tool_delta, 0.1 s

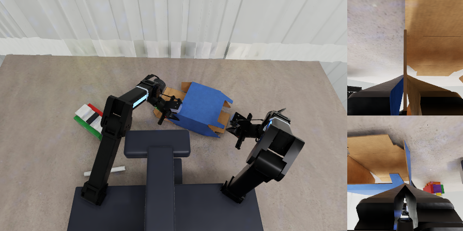R 252 810 382, -65 67 35, -48 0 -88, 0. L 28 875 473, 70 64 -31, 39 1 92, 2. Camera 945, 1 87 49, 100 -1 0

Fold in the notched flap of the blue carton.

R494491508497498497500 L503500501500501499498
